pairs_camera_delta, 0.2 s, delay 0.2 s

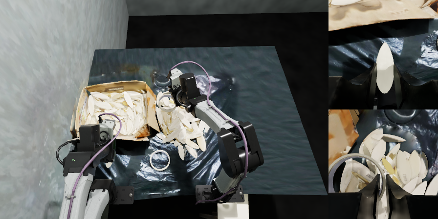R 48 -60 933, -41 -28 87, 84 -48 25, 10. L -221 177 798, 11 -3 99, 99 11 -10, 27. Camera 918, -1 -45 -89

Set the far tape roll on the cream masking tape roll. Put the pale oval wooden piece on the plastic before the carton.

R: position x=+4 y=+50 z=-30 rotation rx=+2.7 ry=-2.1 rz=-2.0 grip=-10 | L: position x=-8 y=+40 z=+37 rotation rx=-1.3 ry=-4.6 rz=-6.4 grip=-27
